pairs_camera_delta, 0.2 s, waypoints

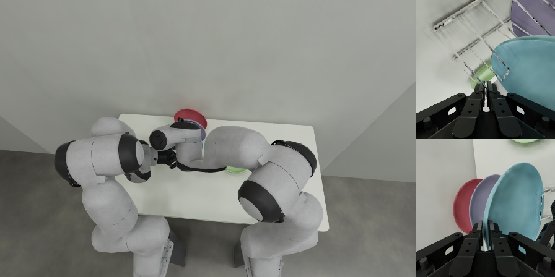R -120 -41 1111, 16 -15 98, -14 98 17, 8. L -119 97 1203, 88 5 47, 13 -98 -13, 3. Camera 1181, -2 -51 -86

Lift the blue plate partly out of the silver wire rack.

R: position x=+0 y=+24 z=+31 rotation rx=-1.6 ry=-1.2 rz=-0.6 grip=-8 | L: position x=+0 y=+0 z=+0 rotation rx=+0.1 ry=+0.8 rz=+0.3 grip=-3
